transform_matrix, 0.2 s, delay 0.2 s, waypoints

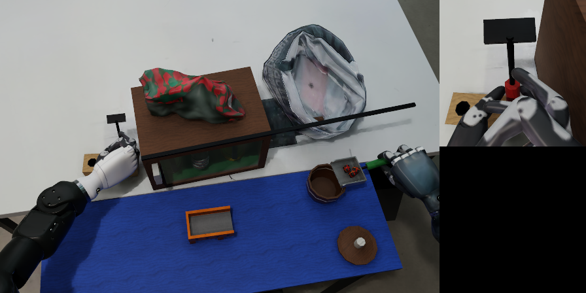R 509 -385 92, 42 67 -61, 58 32 75, 15, tips -74 91 150, -80 131 160, -83 101 130, -110 121 131, -97 103 84. L 624 219 97, 73 6 -68, 1 -100 -7, 16, tips 65 101 153, 69 141 158, 74 111 130, 101 133 132, 88 112 84. Camera 140 38 957, 46 -5 -89, -11 -99 0
right matrix: -0.700 0.575 0.424 0.509 0.669 0.320 0.671 -0.385 0.250 0.753 -0.608 0.092; gripper: 0.015; thumb: -0.074 0.091 0.150; index: -0.080 0.131 0.160; middle: -0.083 0.101 0.130; ring: -0.110 0.121 0.131; little: -0.097 0.103 0.084
left matrix: 0.683 0.013 0.730 0.624 -0.041 -0.998 0.056 0.219 0.729 -0.068 -0.681 0.097; gripper: 0.016; thumb: 0.065 0.101 0.153; index: 0.069 0.141 0.158; middle: 0.074 0.111 0.130; ring: 0.101 0.133 0.132; little: 0.088 0.112 0.084

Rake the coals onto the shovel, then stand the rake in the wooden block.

right matrix: -0.695 0.579 0.426 0.507 0.674 0.318 0.667 -0.386 0.250 0.751 -0.611 0.090; gripper: 0.000; index: -0.080 0.131 0.159
left matrix: 0.680 0.008 0.733 0.628 -0.047 -0.997 0.054 0.219 0.732 -0.071 -0.678 0.093; gripper: 0.000; thumb: 0.065 0.100 0.153
